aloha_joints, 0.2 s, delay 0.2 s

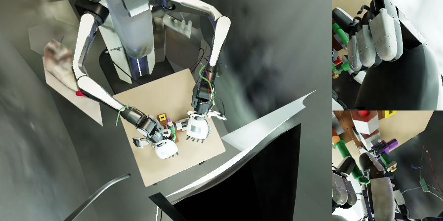R joints -7 -92 101 -9 -42 -21, 519 -16 84, -33 78 -52, -87 -4 50, 8, tips 44 90 63, 45 56 68, 22 75 5, 35 74 -9, 46 75 -28. L joints 7 -76 83 8 30 67, 531 118 104, -38 -23 -90, 82 -53 -21, 36, tips 38 -105 73, 39 -43 75, 22 -73 14, 36 -74 -2, 51 -73 -16. Camera 766 -135 1452, -26 10 -96, 37 93 0
[0.116, -1.333, 1.442, 0.145, 0.519, 1.175, 0.38, 0.038, -0.105, 0.073, 0.039, -0.043, 0.075, 0.022, -0.073, 0.014, 0.036, -0.074, -0.002, 0.051, -0.073, -0.016, -0.127, -1.605, 1.754, -0.155, -0.731, -0.375, 0.08, 0.044, 0.090, 0.063, 0.045, 0.056, 0.068, 0.022, 0.075, 0.005, 0.035, 0.074, -0.009, 0.046, 0.075, -0.028]

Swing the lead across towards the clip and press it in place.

[0.116, -1.333, 1.442, 0.145, 0.519, 1.175, 0.43, 0.038, -0.104, 0.073, 0.039, -0.044, 0.075, 0.022, -0.073, 0.014, 0.036, -0.074, -0.002, 0.051, -0.073, -0.016, -0.158, -1.627, 1.806, -0.151, -0.730, -0.391, 0.06, 0.044, 0.090, 0.063, 0.045, 0.055, 0.069, 0.022, 0.075, 0.005, 0.035, 0.074, -0.009, 0.046, 0.075, -0.028]
